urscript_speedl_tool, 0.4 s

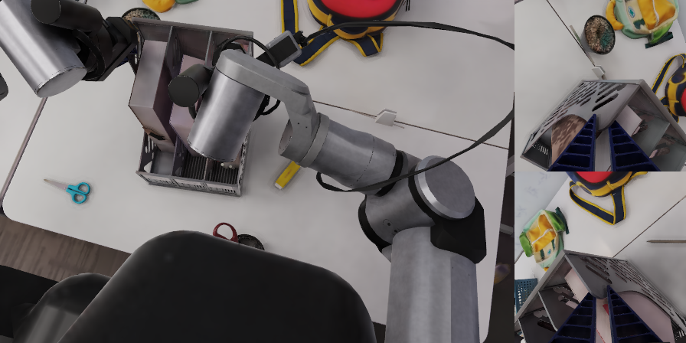R -21 644 356, 9 77 64, 56 49 -67, 16. L -242 642 391, 7 87 50, 73 -38 57, 16. Camera 929, 0 97 24, 100 0 0

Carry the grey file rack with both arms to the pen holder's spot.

speedl(in_tool([0.002, -0.003, -0.044, 0.00, 0.00, 0.00]), a=5) # right
rq_move(255) # right
speedl(in_tool([-0.006, -0.004, -0.044, 0.00, 0.00, 0.00]), a=5) # left
rq_move(255) # left
